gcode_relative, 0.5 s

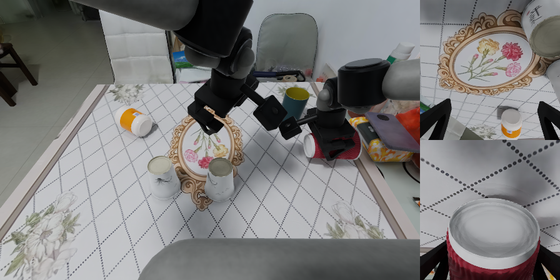R 424 -229 60, 1 -26 -97, 100 4 0, 74. L 401 40 175, 28 6 -96, -78 60 -19, 89. Base. Camera 62 61 452, 70 1 -72, 1 -100 0

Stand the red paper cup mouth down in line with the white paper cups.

T1 G91 G1 X3.2 Y0.8 Z10.8 A0.1 B-0.5 C0.2 S72.6
T2 G91 G1 X0.0 Y0.0 Z0.0 A0.0 B0.0 C0.0 S89.9
